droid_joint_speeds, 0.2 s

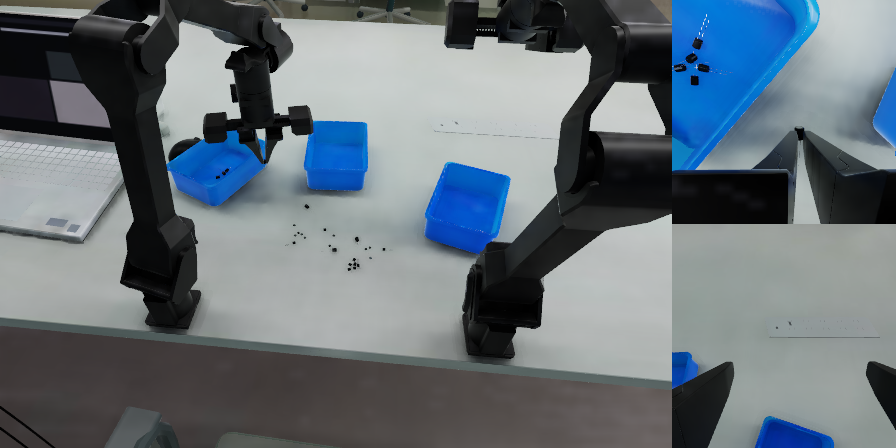R joints 0 70 74 -45 1 0, 351 -232 281, 76 -2 -65, -1 -100 1, 86. L joints -14 100 72 -62 0 -30, 301 153 70, 0 0 -100, 26 -97 0, 2. Camera -341 -42 557, 70 6 -71, 10 -100 1

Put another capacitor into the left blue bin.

[0.00, 0.00, 0.00, 0.00, 0.00, 0.00, 0.00, 0.76, 0.18, 0.36, -0.18, 0.01, -0.85, 1.00]
